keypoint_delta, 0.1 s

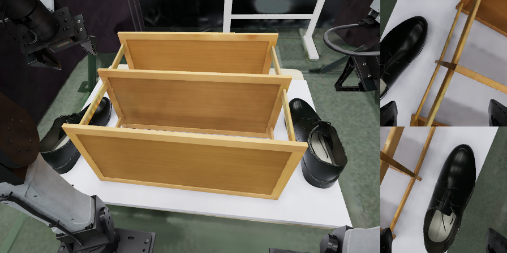R 308 305 345, -20 87 45, 96 8 28, 80. L -273 273 434, 5 92 39, 94 -18 29, 80. Camera 561, -5 77 63, 100 6 0

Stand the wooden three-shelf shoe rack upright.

R506538526487487473404484505 L469519527476505491557509468
